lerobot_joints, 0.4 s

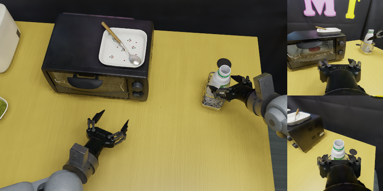R joints 20 28 -88 96 86 -10 3, 603 -246 133, 67 38 -64, 50 -87 0, 85. L joints 62 -36 27 -123 -48 5 -43, 451 91 125, 88 -30 -37, -33 -94 0, 84. Camera 94 -28 995, 45 4 -89, 8 -100 0
{"right_j1.pos": 20.0, "right_j2.pos": 27.8, "right_j3.pos": -88.3, "right_j4.pos": 95.7, "right_j5.pos": 86.3, "right_j6.pos": -9.5, "right_j7.pos": 3.4, "right_grip.pos": 84, "left_j1.pos": 62.4, "left_j2.pos": -35.8, "left_j3.pos": 26.9, "left_j4.pos": -123.0, "left_j5.pos": -47.7, "left_j6.pos": 5.1, "left_j7.pos": -43.0, "left_grip.pos": 83}

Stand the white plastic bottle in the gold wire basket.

{"right_j1.pos": 26.1, "right_j2.pos": 15.9, "right_j3.pos": -88.4, "right_j4.pos": 105.8, "right_j5.pos": 83.2, "right_j6.pos": -15.7, "right_j7.pos": 1.4, "right_grip.pos": 97, "left_j1.pos": 62.4, "left_j2.pos": -35.8, "left_j3.pos": 26.9, "left_j4.pos": -123.0, "left_j5.pos": -47.7, "left_j6.pos": 5.1, "left_j7.pos": -43.0, "left_grip.pos": 83}
